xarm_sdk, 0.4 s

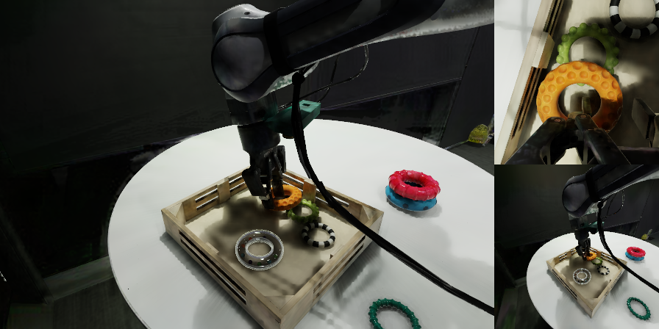R 658 281 39, -22 -11 -97, -50 86 2, 46. Camera 281 549 376, 77 -42 -49, -50 -86 -4
arm.set_servo_cartesian([658.2, 281.2, 38.5, 178.8, -14.2, -149.4])
arm.set_gripper_position(442)

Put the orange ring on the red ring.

arm.set_servo_cartesian([654.4, 280.9, 28.9, 178.9, -13.3, -149.5])
arm.set_gripper_position(444)
